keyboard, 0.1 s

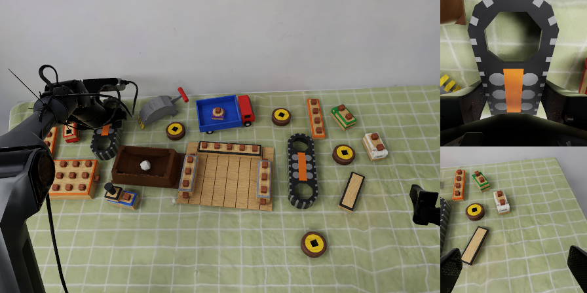R 352 508 216, 10 64 77, 99 0 -13, 100. L -342 689 521, 0 94 35, -100 0 -2, 63. Camera 711, -4 84 54, 100 5 0

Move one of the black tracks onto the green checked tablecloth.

L> r14 x13
